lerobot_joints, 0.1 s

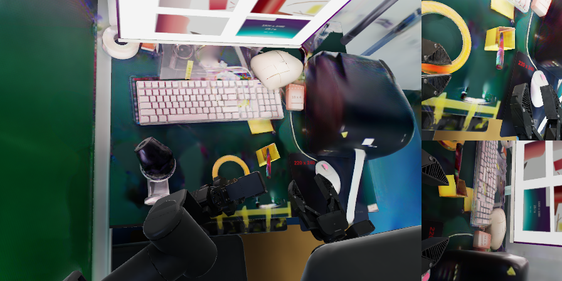R joints 57 -24 -1 -113 -16 -21 0, 269 -270 82, 93 20 -31, 21 -98 0, 74. L joints 2 22 -52 -130 -22 63 -38, 247 -88 50, 19 -63 -75, -96 -30 0, 17. Camera 152 200 872, 26 -25 -93, -6 -97 24
{"right_j1.pos": 56.5, "right_j2.pos": -24.0, "right_j3.pos": -0.6, "right_j4.pos": -113.1, "right_j5.pos": -15.9, "right_j6.pos": -21.3, "right_j7.pos": 0.1, "right_grip.pos": 69, "left_j1.pos": 2.5, "left_j2.pos": 21.9, "left_j3.pos": -51.9, "left_j4.pos": -130.0, "left_j5.pos": -21.7, "left_j6.pos": 63.3, "left_j7.pos": -37.8, "left_grip.pos": 15}

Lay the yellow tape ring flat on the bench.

{"right_j1.pos": 56.5, "right_j2.pos": -24.0, "right_j3.pos": -0.6, "right_j4.pos": -113.1, "right_j5.pos": -15.9, "right_j6.pos": -21.3, "right_j7.pos": 0.1, "right_grip.pos": 68, "left_j1.pos": 5.0, "left_j2.pos": 21.7, "left_j3.pos": -52.4, "left_j4.pos": -129.5, "left_j5.pos": -22.0, "left_j6.pos": 61.4, "left_j7.pos": -35.3, "left_grip.pos": 0}
